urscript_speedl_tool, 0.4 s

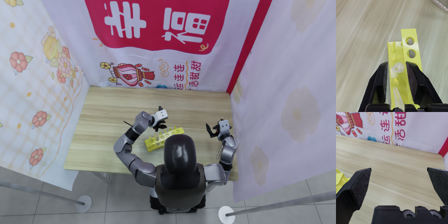R 241 958 484, -30 31 90, 95 2 31, 82. L -23 983 486, 62 76 17, 30 -3 -95, 26. Camera 1137, -1 87 50, 100 1 0

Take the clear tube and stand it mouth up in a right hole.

speedl(in_tool([0.000, 0.000, 0.000, 0.00, 0.00, 0.00]), a=5) # right
rq_move(0) # right
speedl(in_tool([-0.002, 0.000, 0.012, -0.01, 0.00, 0.02]), a=5) # left
rq_move(238) # left
